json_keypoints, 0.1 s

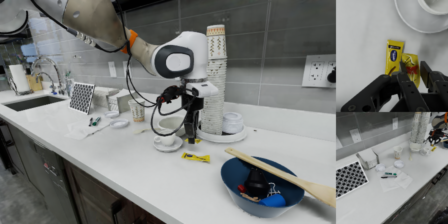R 631 -290 65, -3 3 -100, 95 31 -3, 25. Camera 146 -567 361, 75 58 -33, 59 -80 -6
{"arm": {"points": [634.8, -292.9, 184.8, 609.1, -296.9, 65.5, 652.0, -282.9, 64.3]}}

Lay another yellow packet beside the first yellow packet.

{"arm": {"points": [661.3, -313.0, 162.1, 651.0, -316.4, 42.2, 669.7, -309.0, 42.0]}}
